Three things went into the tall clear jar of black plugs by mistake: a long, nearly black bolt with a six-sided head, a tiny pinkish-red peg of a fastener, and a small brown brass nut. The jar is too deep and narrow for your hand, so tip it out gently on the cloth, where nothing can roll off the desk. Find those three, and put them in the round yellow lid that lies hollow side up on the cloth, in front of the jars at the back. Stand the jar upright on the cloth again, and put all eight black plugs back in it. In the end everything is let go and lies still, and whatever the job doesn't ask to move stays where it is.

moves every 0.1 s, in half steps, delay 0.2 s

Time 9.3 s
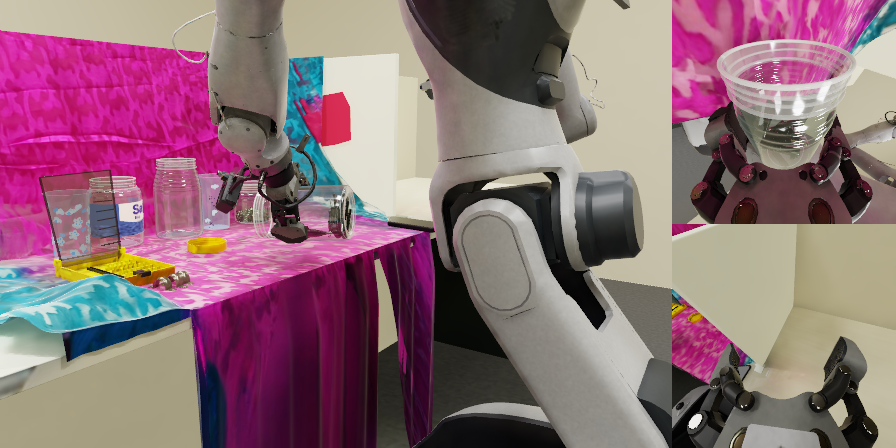C511 R556488661407529523525504597121e628508580 L484552514528572563512432572106e481452417

L488500481495496489490
L491502484495498491490
L492500488496498493490
L492500488496498493490
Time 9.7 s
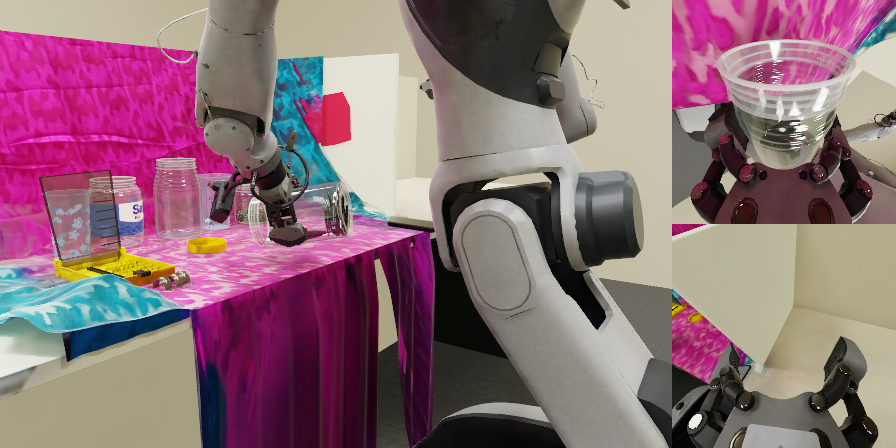C511 R556488661407529523525504597121e628508580 L482553509534572560503435576105e481451417

L494500487495498491490
L492500488495496491490
L494500493
hold
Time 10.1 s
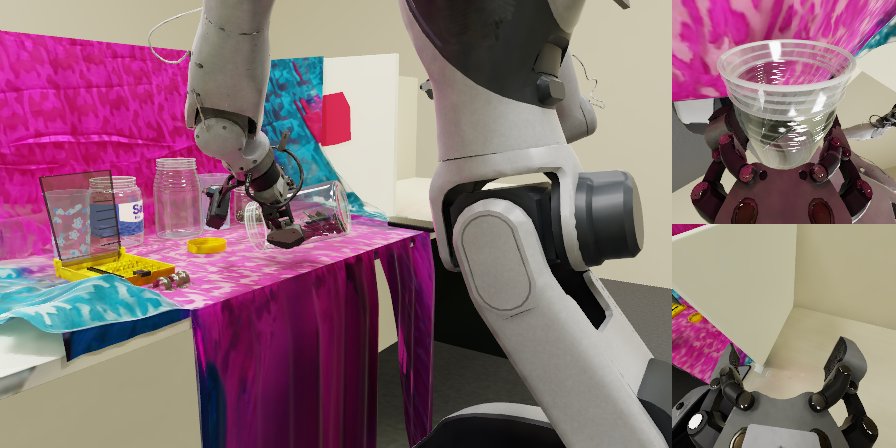C511 R556488661407529523525504597121e628508580 L481553506538572558497438578105e481451417

hold
hold
hold
hold
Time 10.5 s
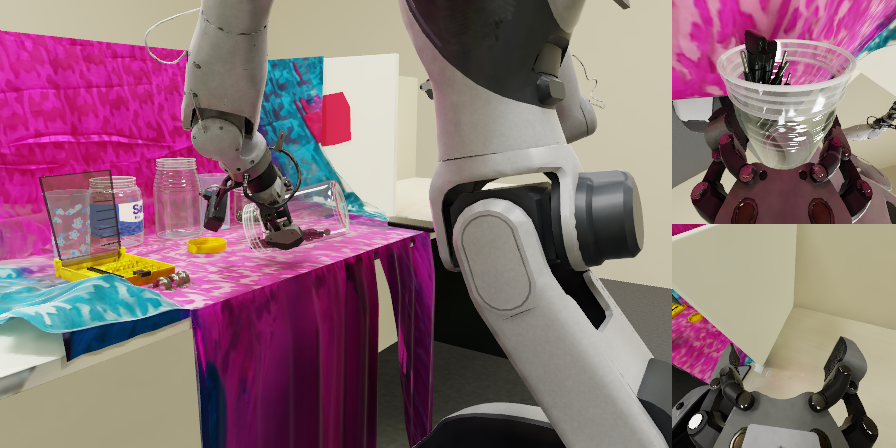C511 R556488661407529523525504597121e628508580 L481553505538572558496438579105e480451417

L511496522499500496490
L521494544497500490490
L528488563501502487490
L527488565501502487490
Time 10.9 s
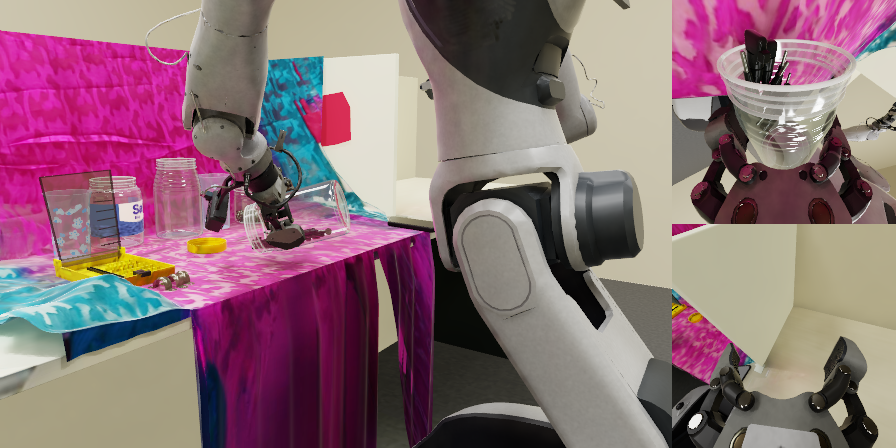C511 R556488661407529523525504597121e628508580 L482553508539572557495440580105e480453418

L527490563499500488490
L527492563498500486490
L525492564498500486490
L525492564499500488490
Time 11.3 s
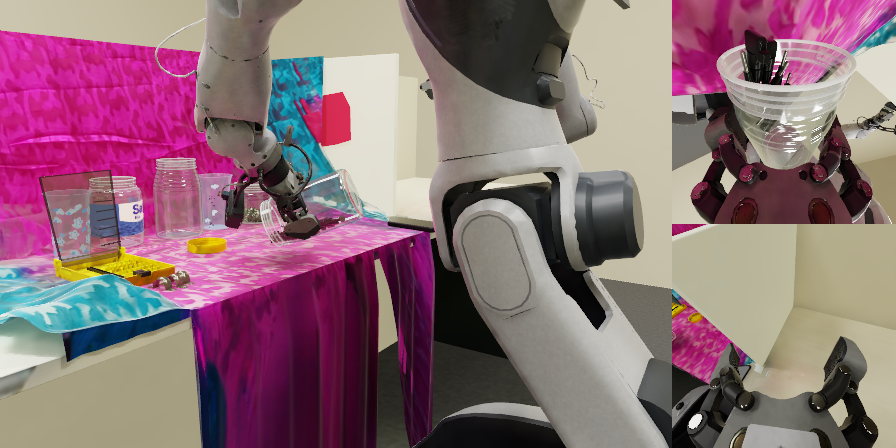C511 R556488661407529523525504597121e628508580 L488552520546569556489442581105e478461423

L525492564501500487490
L525492564501500487490
L525494564499500488490
L527494563499500488490
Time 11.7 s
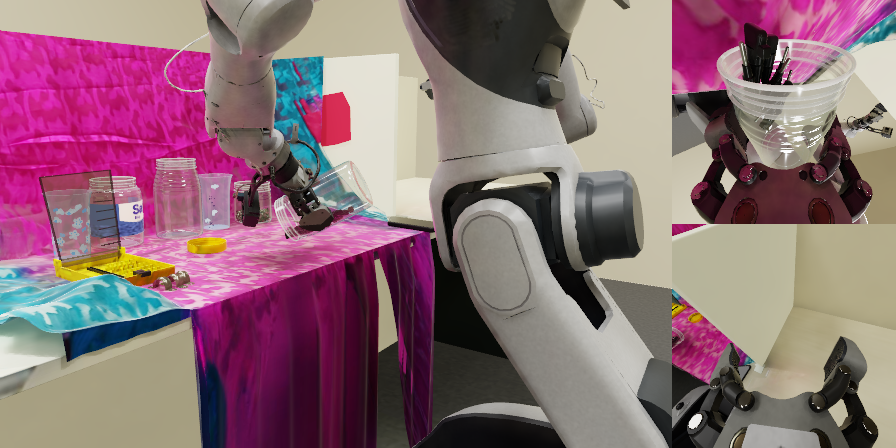C511 R556488661407529523525504597121e628508580 L495550534554564555483445581105e476471431

L523492564497500484490
L518492563497500482490
L501492548496500480490
L486494531496500478490
